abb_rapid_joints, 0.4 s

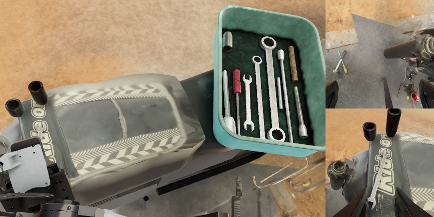R joints 73 124 143 -79 49 51, 258 103 181, 82 9 -57, 13 -99 2, 35. L joints 13 78 98 -83 5 13, 280 358 168, 46 1 -89, -1 -100 -2, 98. Camera 60 -7 752, 42 -24 -88, -26 -96 13
T_ROB_R: MoveAbsJ [72.7,123.5,142.7,-79.1,48.8,51.2], vmax, fine, tool0;
T_ROB_R: g_MoveTo 35.0;
T_ROB_L: MoveAbsJ [12.8,77.9,98.2,-83.2,5.4,12.6], vmax, fine, tool0;
T_ROB_L: g_MoveTo 98.2;

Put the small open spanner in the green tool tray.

T_ROB_R: MoveAbsJ [72.3,124.0,140.3,-75.9,48.3,50.7], vmax, fine, tool0;
T_ROB_R: g_MoveTo 35.1;
